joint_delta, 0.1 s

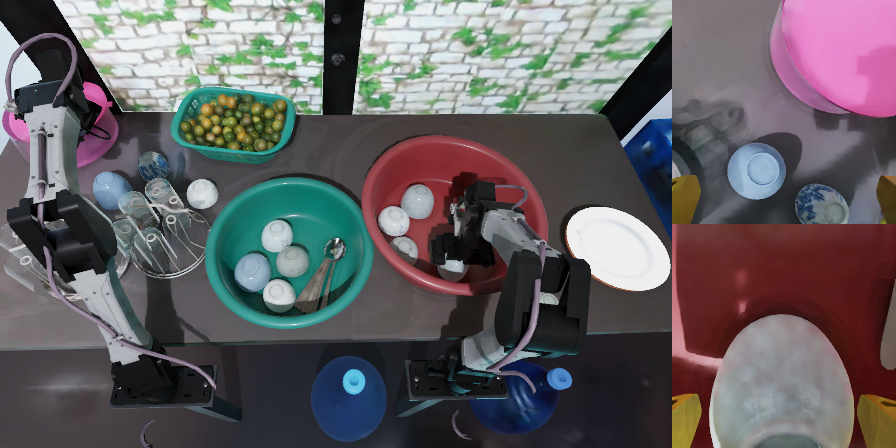R joints -8 87 50 -47 0 -5, 262 -346 42, 11 -1 -99, -5 -100 1, 80. L joints 16 125 131 -63 -27 -53, 489 529 233, 35 57 -74, 93 -29 22, 93. Camera -130 -28 891, 50 -3 -86, -3 -100 2

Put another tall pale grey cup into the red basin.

R502484520476503497501 L500500500500500500501
